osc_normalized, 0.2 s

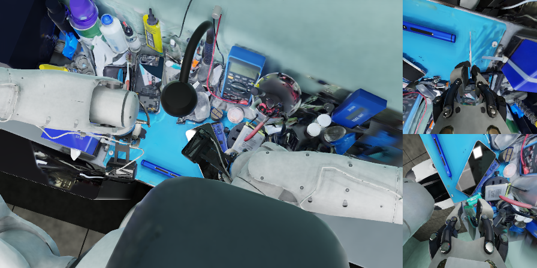R 265 -20 145, 9 24 -97, 94 -34 0, 31. L 276 240 53, -10 -1 -99, -14 99 0, 3. Camera 174 16 1004, 17 5 -98, 29 -96 0

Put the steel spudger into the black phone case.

[0.000, 0.000, 0.000, 0.000, 0.000, 0.000, 0.47, 0.133, 0.150, 0.098, -0.007, 0.026, 0.018, 1.00]
